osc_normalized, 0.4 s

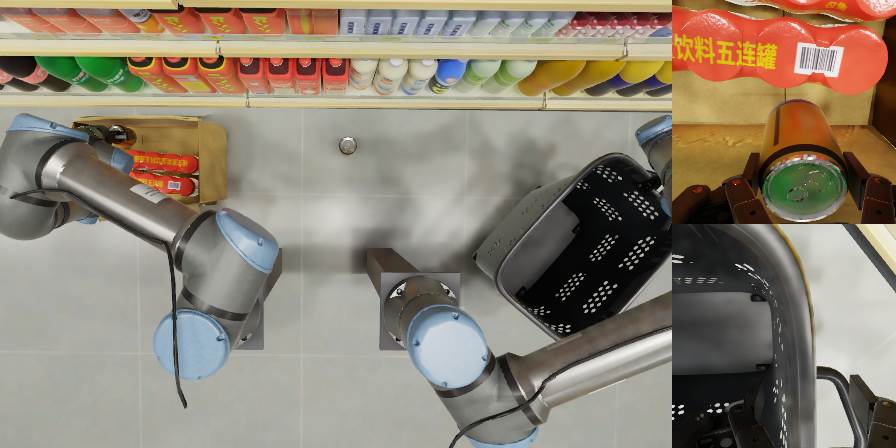R 301 -867 -677, 0 0 -100, 76 -64 0, 66. L 424 671 -952, 20 1 -98, -4 100 0, 64. Camera 231 -10 503, -6 -2 -100, 1 -100 2

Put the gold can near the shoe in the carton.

[0.001, 0.004, -0.009, 0.000, 0.000, 0.000, -0.50, -0.004, -0.001, -0.326, 0.000, 0.000, 0.000, 0.46]
